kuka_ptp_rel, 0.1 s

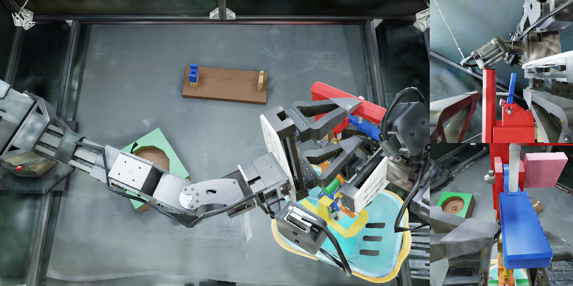R joints 51 -20 18 -63 95 94, -66 -165 362, 62 64 -46, 70 -71 -4, 19. L joints -22 25 -31 93 46 -23, -86 -167 459, 41 -90 11, -36 -28 -89, 61. Camera -248 -5 862, 32 2 -95, 2 -100 -2

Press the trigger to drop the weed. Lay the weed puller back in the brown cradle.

R: GRIP(0.0)
L: PTP_REL {A1 0.02, A2 0.09, A3 -0.15, A4 -0.08, A5 -0.04, A6 0.08}
L: GRIP(61.5)
